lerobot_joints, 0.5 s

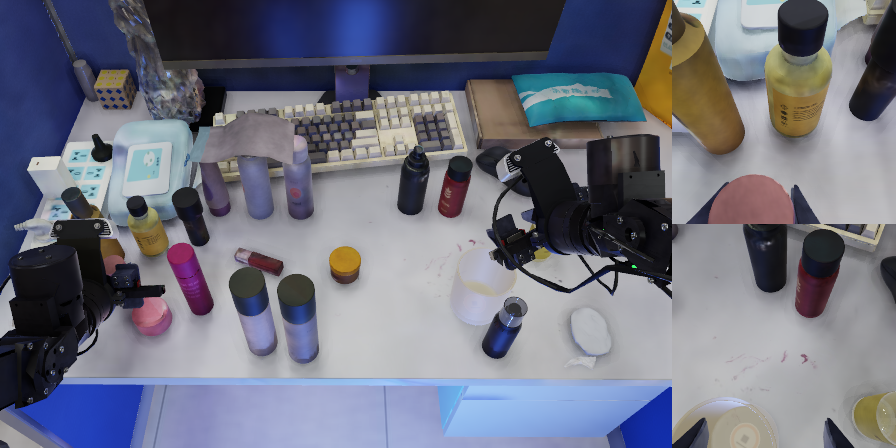R joints 5 93 70 -24 -19 -19, 435 -203 150, 58 37 -73, 53 -85 -1, 58. L joints 2 85 33 21 -3 0, 397 324 70, 83 6 -56, 8 -100 0, 32. Camera 5 -2 710, 60 3 -80, 4 -100 -1
{"right_j1.pos": 4.8, "right_j2.pos": 93.0, "right_j3.pos": 70.1, "right_j4.pos": -24.2, "right_j5.pos": -18.9, "right_j6.pos": -19.2, "right_grip.pos": 66, "left_j1.pos": 2.4, "left_j2.pos": 84.9, "left_j3.pos": 33.0, "left_j4.pos": 20.5, "left_j5.pos": -2.9, "left_j6.pos": 0.2, "left_grip.pos": 36}

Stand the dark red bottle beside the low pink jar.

{"right_j1.pos": 3.4, "right_j2.pos": 105.8, "right_j3.pos": 79.5, "right_j4.pos": -15.8, "right_j5.pos": -22.9, "right_j6.pos": -19.5, "right_grip.pos": 66, "left_j1.pos": 2.5, "left_j2.pos": 83.9, "left_j3.pos": 32.6, "left_j4.pos": 19.5, "left_j5.pos": -2.0, "left_j6.pos": 0.9, "left_grip.pos": 53}
